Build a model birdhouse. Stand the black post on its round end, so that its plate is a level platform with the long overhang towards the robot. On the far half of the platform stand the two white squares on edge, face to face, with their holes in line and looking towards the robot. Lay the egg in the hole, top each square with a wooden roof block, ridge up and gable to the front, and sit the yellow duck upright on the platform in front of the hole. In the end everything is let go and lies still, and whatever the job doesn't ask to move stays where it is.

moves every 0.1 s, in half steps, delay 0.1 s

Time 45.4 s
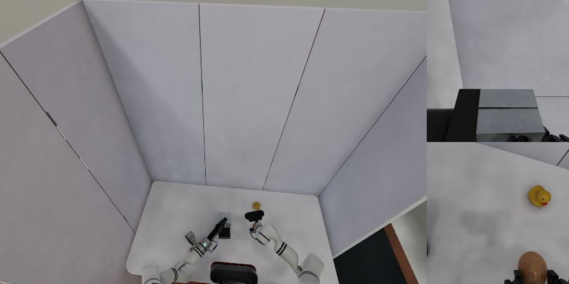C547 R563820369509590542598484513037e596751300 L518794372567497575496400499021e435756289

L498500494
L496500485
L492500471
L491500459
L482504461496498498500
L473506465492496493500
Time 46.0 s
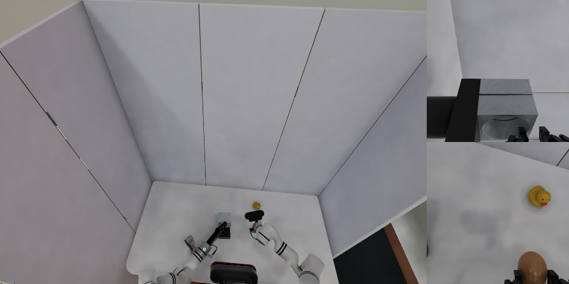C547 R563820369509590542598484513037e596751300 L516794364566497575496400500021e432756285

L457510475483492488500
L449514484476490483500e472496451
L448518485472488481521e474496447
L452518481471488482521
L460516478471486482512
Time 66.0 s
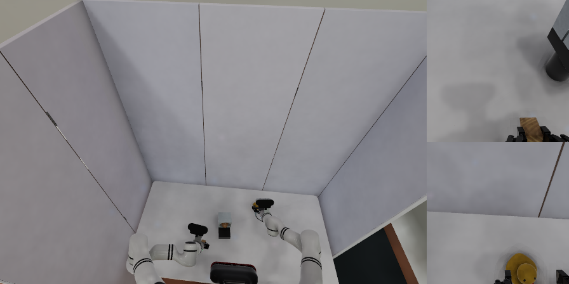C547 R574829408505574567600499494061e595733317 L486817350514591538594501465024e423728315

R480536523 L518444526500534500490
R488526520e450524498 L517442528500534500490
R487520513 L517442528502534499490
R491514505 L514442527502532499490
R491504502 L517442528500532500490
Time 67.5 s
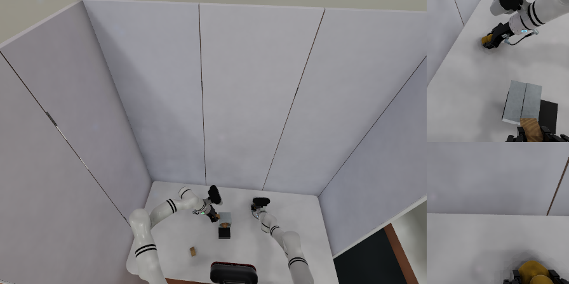C547 R571835412503575566600501494040e583738318 L506784373538592510520502402023e435700329

R508478504 L538496516497520500490
R515472503 L532506508497512500490
R504464499 L528512513497516500490
R509460505 L531510514497516500490
R514478505 L519506505497508500490
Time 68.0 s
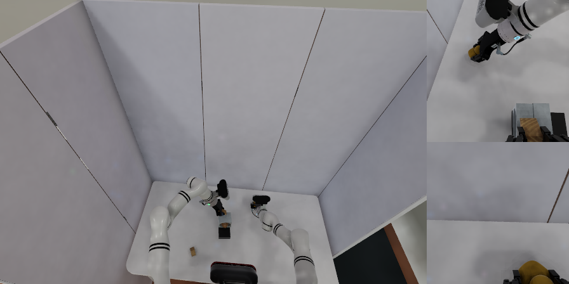C547 R571827412504575567600500494040e590734319 L515784379539592502503501400023e451703333

R507488502 L512512499
R498490501 L504518499500502500490
R501490502 L506520501
R504490502 L504518502
R501492502 L503514500500502500490
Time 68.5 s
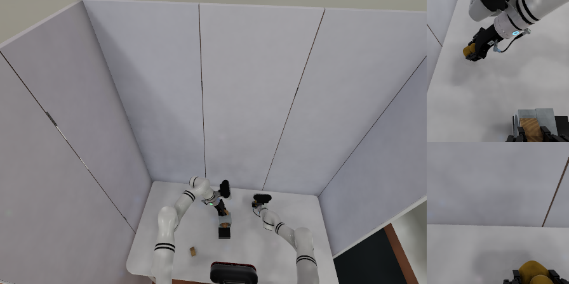C547 R571825412504575566600500494040e592732319 L516788379539592501502500400023e457705333

R502494503 L503514500
R500496503 L503514500
L502512499
L501508502
L500506500
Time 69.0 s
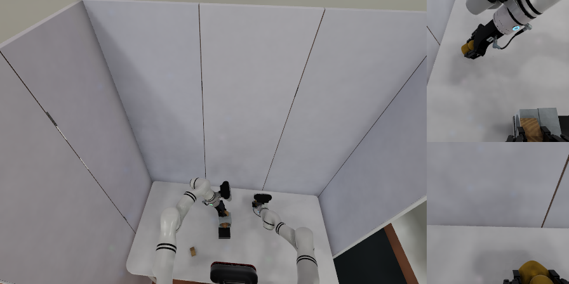C547 R572824412504575566600500494040e592732320 L516791379539592501500501400023e459707333

L500504500500500500514
L500502500500500500513
L500502500500500500511
hold
hold
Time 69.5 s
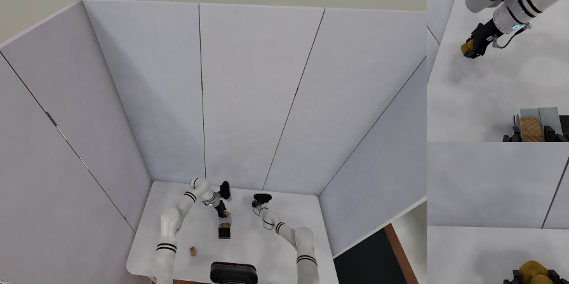C547 R572824412504575567600500494040e593732319 L516791379539592501501500400036e458707333

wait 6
R490496487 L497492500
R477490474 L497484500
R468486459500496500490 L494472502
R467482452499496498490 L491466502
R472484458499496498490 L494466502
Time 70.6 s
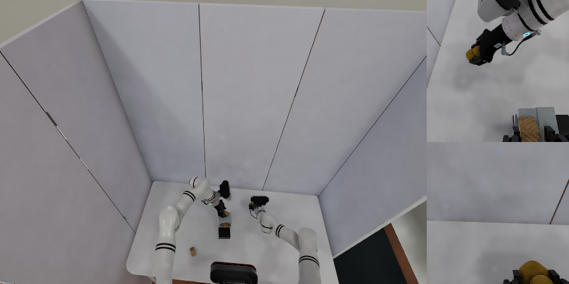C547 R563821405502575567600501497040e596731318 L515787379539592501500501400036e457705333

R471484459 L489476496500504500500
R467482452500498500490 L484480492500508500500
R467484455500496500490 L482484494500506500500
R473484455499496498490 L475498487501514502500
R469482448499496498490 L466512479501522502500
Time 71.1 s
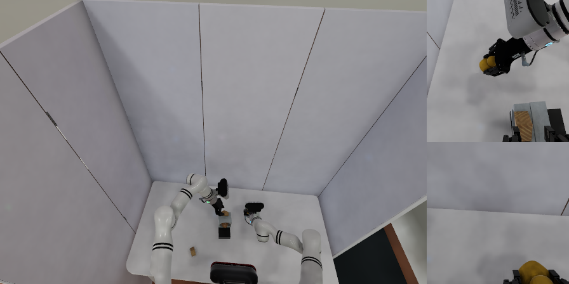C547 R554815394499575567600500501040e598731317 L511783377539592499492502400036e453703333

R471486454 L465516482500518503500
R476488453498496501490 L465518482500520503506
R471486444 L461522477501524502506
R478488449500496500490e501518489 L466522479500520503500
R476490447e499522486 L466522479500520503500
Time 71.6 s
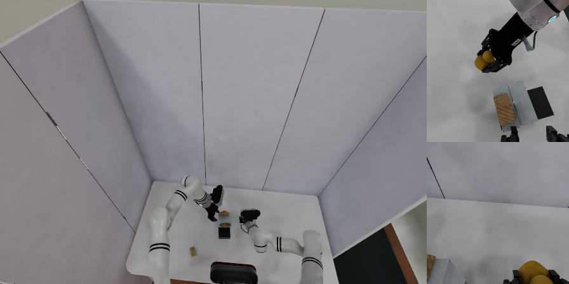C547 R546810381496575567600501505040e599733316 L502788372536593492471502404041e449706332

R473490440498496501490 L466524476500524503500
R471490444 L464524477500522503500
R474490447497496500490 L468524479500520503500
R466490443498494501490 L466528476501522504500
R464490447 L469528476501522504500
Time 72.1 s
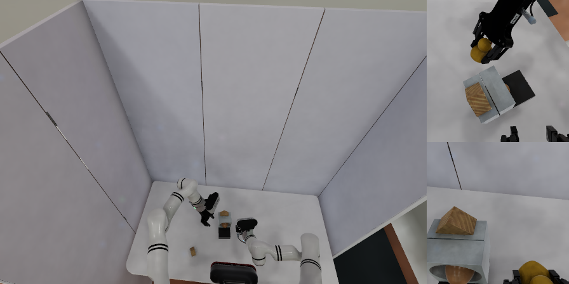C547 R537806365492575566600502509040e595737314 L494795366531594485449503414041e446709332

R455490456500496500490 L467528477501522502500
R441490460500494500490 L466530476500524503500
R437488465500492503490e453526496 L468528479500522503500
R434494478500492503490e452522497 L470530475500522503500
R430498489498494501490 L463534473501526504500
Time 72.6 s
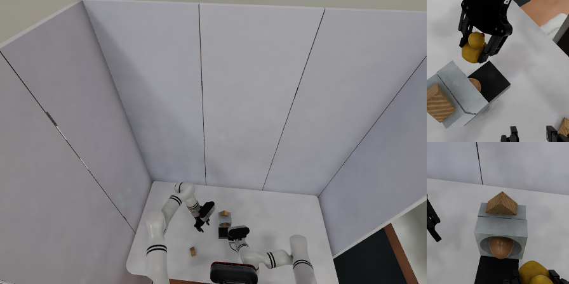C547 R523804358489575565599502514040e585742315 L485803360525595480431503427041e443712330

R441498493498494501490 L470528478500520503500
R460510501 L469530476501522502500
R472526509 L461538470502532503500
R479524509 L454542470501532504500
R489516506 L462536474501528504500
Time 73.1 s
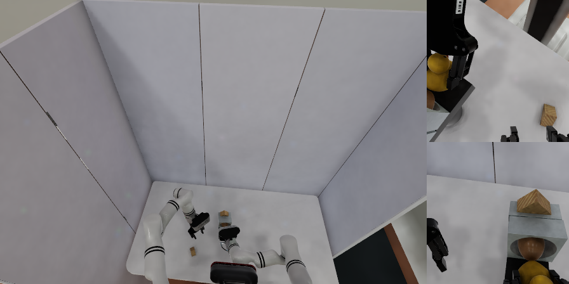C547 R515808359488575565599503516040e578743315 L476812353517596476414502448041e440716329

R497510505 L474528480500520503500
R498506501 L479522483501516502500
R499504498e503490508 L479520486501514502500
R499504498e502490509 L479516489500512503500
L484512492500510503500
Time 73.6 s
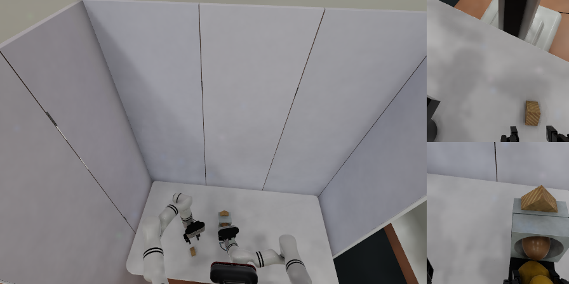C547 R515809360487575565599503516040e578743316 L471817349512596474408501460041e438719327

L489510493501508502500
L491508495501506502500
R500502500500498500523 L489508496500506500500
R500502500500498500523 L489508496500506500500
R502500499500500500519 L489508493501504502500
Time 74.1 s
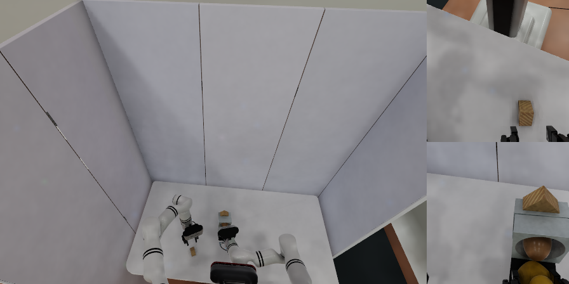C547 R515809360487575565599503517058e578742316 L469819348510596474406500466041e437720327

L492508493501506502500
L493504498
L496500501
hold
hold
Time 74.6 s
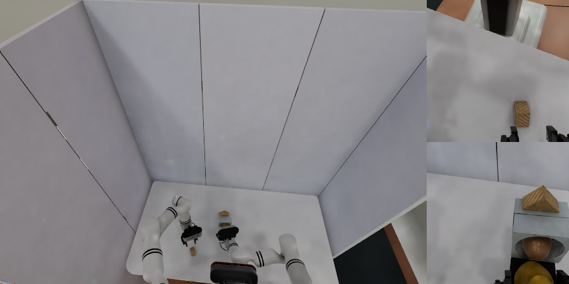C547 R515809360487575565599503517061e578742316 L468820347508596474405500469041e437721326

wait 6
L502512493
L506524488
L508542478
L510552474497500500500
L510550477
L508542484
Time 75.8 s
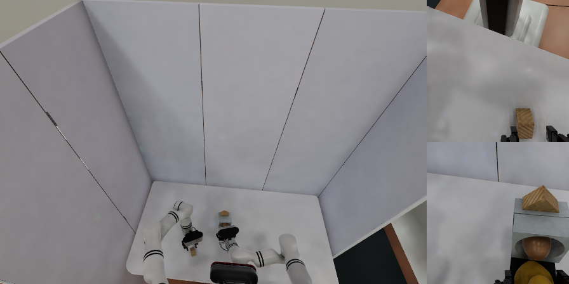C547 R515809360487575565599503517061e578742316 L469830343508596473405499469041e438725325

L506532488
L505526491
L503516495
L502508496
L500504500500500500460
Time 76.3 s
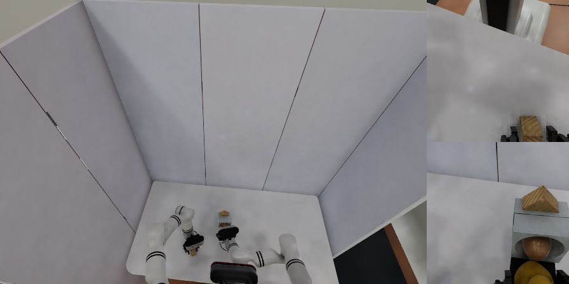C547 R515809360487575565599503517061e578742316 L470835341508596473405499469041e441729324

L502502499500500500460
L502500499500500500473
L503500500500500500477
L500502500500500500477
L502502499500500500477
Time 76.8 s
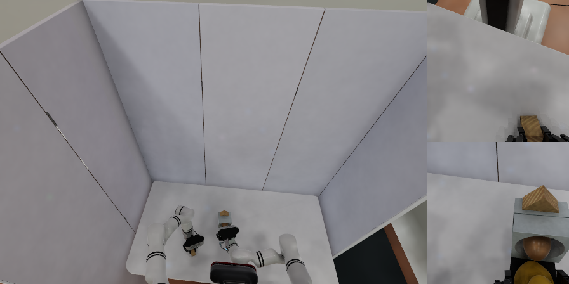C547 R515809360487575565599503517061e578742316 L470835341508596473405499469024e440729324

L503488500
L503474500
L498456501
L497444502
L497456502
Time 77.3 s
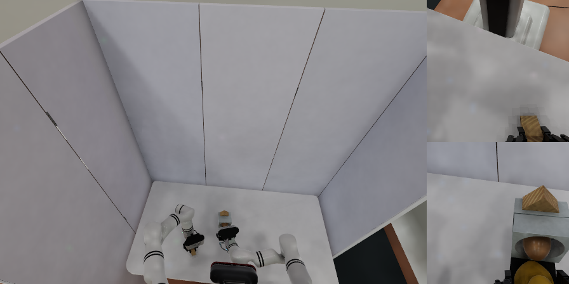C547 R515809360487575565599503517061e578742316 L470827341508596473405499469024e437726324

L497474502
L498488501
L500494500
L500498500
hold
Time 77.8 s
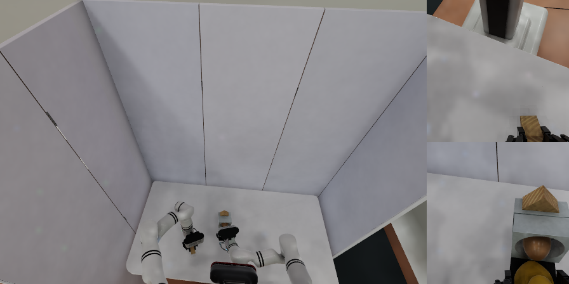C547 R515809360487575565599503517061e578742316 L470824341508596473405499469024e435723325

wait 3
R500496497 L508490507500494500490
R500490497 L517480512500488500490
R502482493 L532466521502478499490
R503474490 L539456528502470499490
R501482494 L526470520502484499490
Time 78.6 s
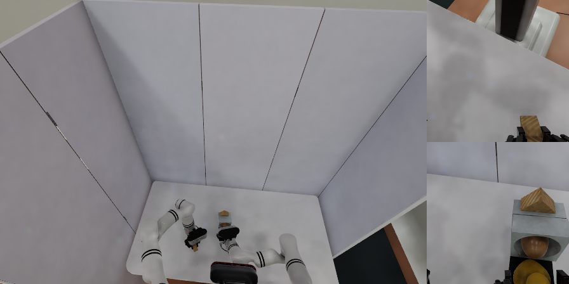C547 R515806358487575565599503517061e578742316 L476818345513596475411500454024e436721326

R501482494 L525470519500484500490
R503474490 L536458523498470501490
R501480494 L530468519502480499490
R509482495498500501500e503484513 L526470517502482499490
R514476492497502500500e505480513 L537458524500470500490
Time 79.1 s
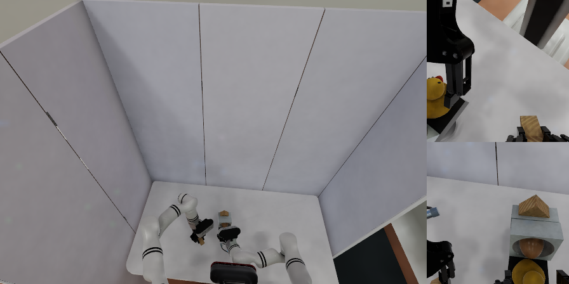C547 R516801355486576564599504517061e578740318 L483810349517596478422499437024e438716328

R513482500 L529468518502482499490
R523484500496504498500 L527468515500482500490
R542478498492508499500 L534458521501468502490
R555476502490512500500 L545448525502466499490
R560482502489514499500 L544448524502468499490
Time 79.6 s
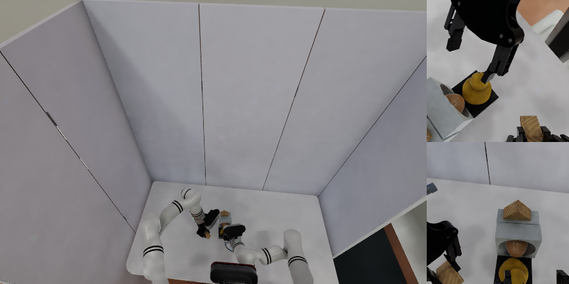C547 R524795355490579560599504511061e582737319 L493799354522596483441500419024e440711330

R561484503489514496500 L543450525502466499490
R560484502488512497500 L544452524502468499490
R560486502489512499500 L544458527500468500490
R562490502489512499500 L547460527502468499490
R564492501488512497500 L546470530502466499490
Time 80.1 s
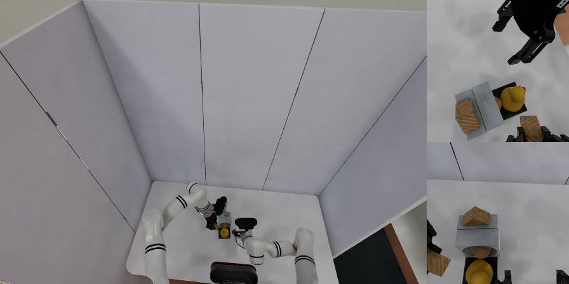C547 R539792355498585552600503499061e592733319 L504787361527596491471499404024e444706332

R562494502489514499500 L546478533503470500490
R538496500493508498500 L530488522501482502490
R533498500494506499500 L524494514500488500490
R534498498493508501500 L520496515500484500490
R536500500493508501500 L521496514500486500490
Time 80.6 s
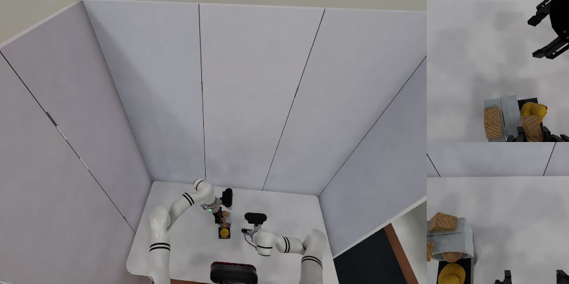C547 R551790355503589545599502490061e599730318 L512784367528596497491500400024e451703333

R528500501494506499500 L518496514500490500490
R521500501496506498500 L513498510500492500490
R516500500 L511498507502494499490
R513500500497502500500 L508500507
R513500500 L507500505500496500490
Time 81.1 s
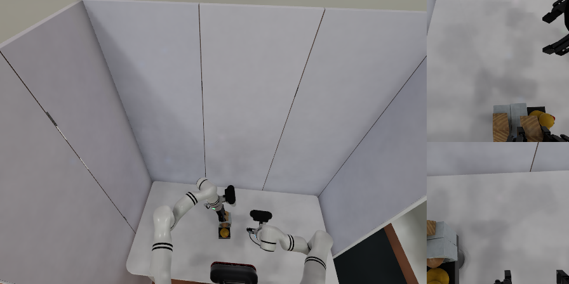C547 R557791355506591542599500486061e603728316 L515783369528596499498500400024e454703333

R511500501496502501500 L507500505
R511500501496504501500 L505500503500496500490
R508498501 L504500502
R504500499 L504500502
hold
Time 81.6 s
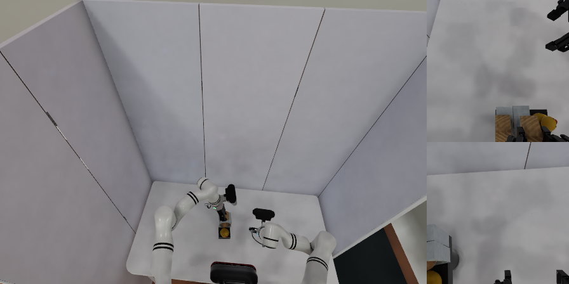C547 R559791355507591540599500484061e605727316 L516783370528596500501500400024e455703333

hold
hold
L501508502
L501516502
L500524500
L500526500
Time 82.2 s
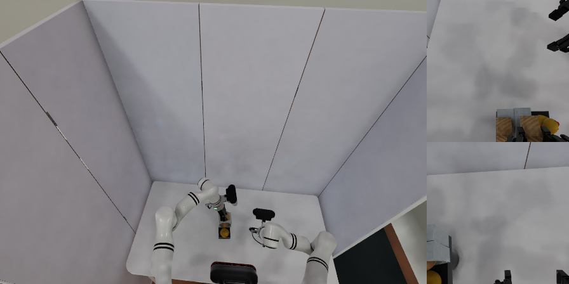C547 R559791355506591540599500484061e605727315 L516785370528596500500500400024e455704333

L500522500
L499518498502500499490
L497512500
L496510501
L497510502
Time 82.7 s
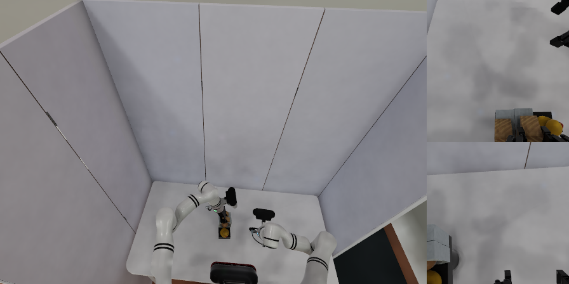C547 R559791355506591540599500484061e605727315 L517789370529596501500501400024e455706333

L497514500
L499512498
L498510501
L498506501500500500514
L497504500500500500507
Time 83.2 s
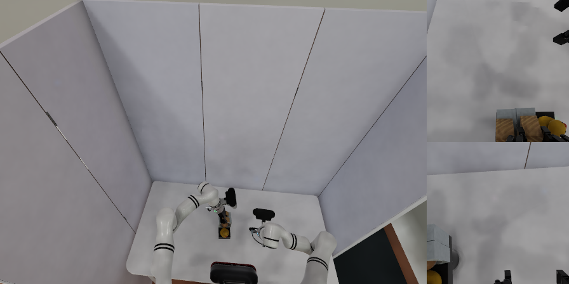C547 R559791355506591540599500484061e605727315 L516791370529596501500501400025e455707333

hold
hold
hold
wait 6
L500490500
L498482501
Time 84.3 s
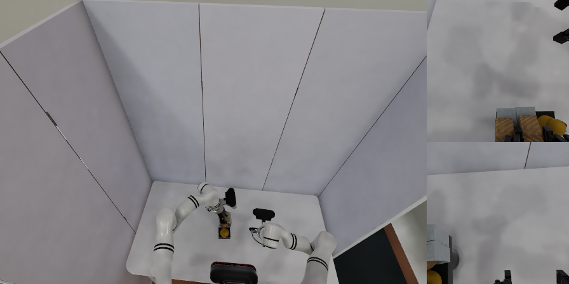C547 R559791355506591540599500484061e605727315 L516791370529596501500501400030e455707333

L497468500
L498458497
L486452495497500500500
L478452494
L472462494
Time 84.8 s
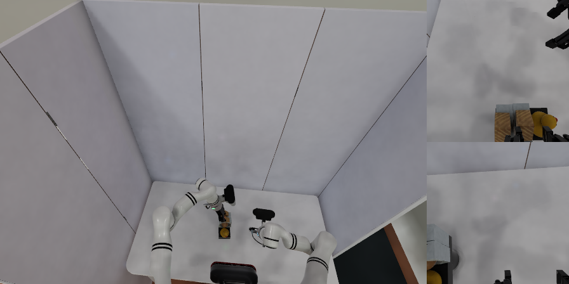C547 R559791355506591540599500484061e605727315 L512780369529596500500500400030e451702333

L470470491
L477484493
L492494496
L500498497
L500500497
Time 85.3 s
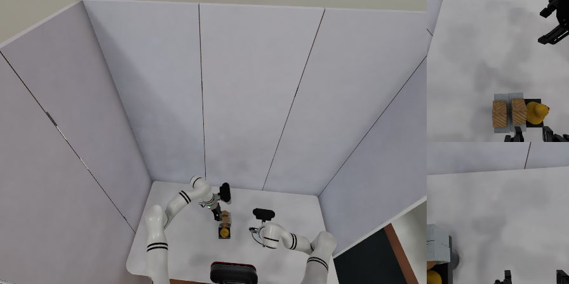C547 R559791355506591540599500484061e605727315 L509777368529596500500500400030e447700332

hold
hold
hold
hold
hold
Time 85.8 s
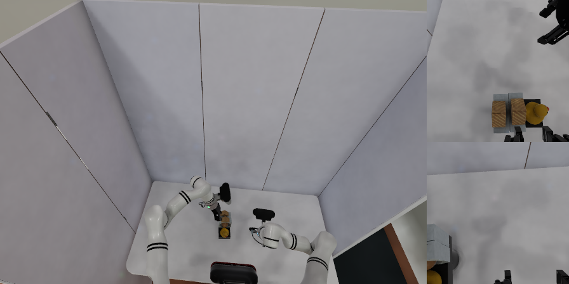C547 R559791355506591540599500484061e605727315 L509777368529596500500500400030e447700332

hold
hold
hold
hold
hold
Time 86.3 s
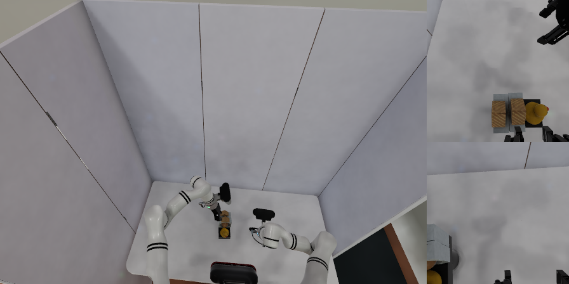C547 R559791355506591540599500484061e605727315 L509777368529596500500500400030e447700332

hold
hold
hold
hold
hold
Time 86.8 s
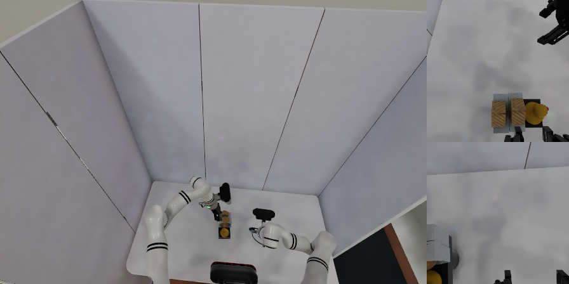C547 R559791355506591540599500484061e605727315 L509777368529596500500500400030e447700332

done
